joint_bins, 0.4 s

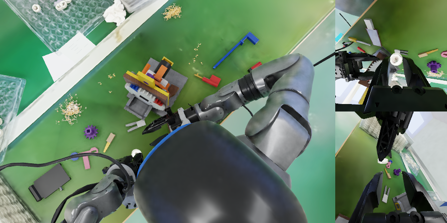R joints -26 -58 71 -18 -9 -20 -12, 163 5 121, 33 92 -23, 78 -13 61, 36. L joints -44 80 -58 -46 63 -35 -34, 154 65 108, 18 -47 -86, 48 81 -34, 23. Camera 91 14 765, 14 -13 -98, -69 -72 0

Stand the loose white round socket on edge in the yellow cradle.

129 129 127 128 127 128 129 109 131 132 134 124 130 140 135 0
